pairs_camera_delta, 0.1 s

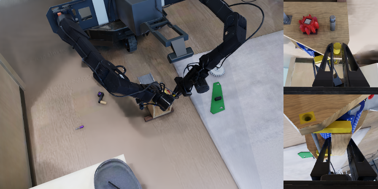R 82 1 1136, 19 9 98, -36 -92 15, 25. L 172 3 1146, -46 60 65, 38 80 -47, 12. Camera 1129, 0 -52 -86

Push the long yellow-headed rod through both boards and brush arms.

R: position x=+0 y=+0 z=+0 rotation rx=+0.0 ry=+0.1 rz=+0.0 grip=+1 | L: position x=-4 y=+1 z=+0 rotation rx=+0.1 ry=+0.0 rz=+0.1 grip=-12
